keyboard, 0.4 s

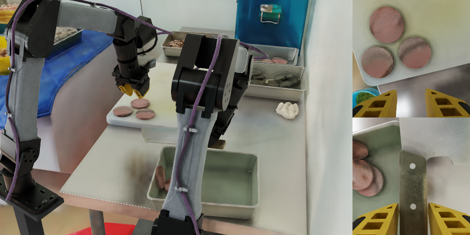R 72 598 879, -36 93 9, 36 5 93, 28. L -120 572 1091, 11 97 23, 89 1 -45, 26. Camera 687, 0 52 86, 100 0 0

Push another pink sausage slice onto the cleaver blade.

R> a27 f19 w39 i1 q2 j1 x28 L> x2
